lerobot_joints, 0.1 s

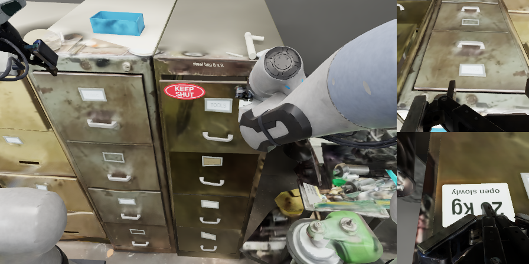R joints -47 -32 84 -147 12 177 36, 506 -108 1349, 69 -1 -72, 3 100 1, 0. L joints 5 -63 6 -158 1 125 7, 350 448 1511, 49 -1 -87, -3 100 -3, 88. Camera -192 37 1828, 74 3 -67, 4 -100 0
{"right_j1.pos": -46.7, "right_j2.pos": -32.2, "right_j3.pos": 84.2, "right_j4.pos": -147.4, "right_j5.pos": 12.4, "right_j6.pos": 177.3, "right_j7.pos": 35.7, "right_grip.pos": 0, "left_j1.pos": 4.9, "left_j2.pos": -62.6, "left_j3.pos": 6.4, "left_j4.pos": -158.1, "left_j5.pos": 0.6, "left_j6.pos": 125.1, "left_j7.pos": 7.0, "left_grip.pos": 100}

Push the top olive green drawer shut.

{"right_j1.pos": -52.7, "right_j2.pos": -31.0, "right_j3.pos": 87.2, "right_j4.pos": -144.2, "right_j5.pos": 10.7, "right_j6.pos": 178.2, "right_j7.pos": 34.5, "right_grip.pos": 0, "left_j1.pos": 4.9, "left_j2.pos": -62.6, "left_j3.pos": 6.4, "left_j4.pos": -158.1, "left_j5.pos": 0.6, "left_j6.pos": 125.1, "left_j7.pos": 7.0, "left_grip.pos": 100}
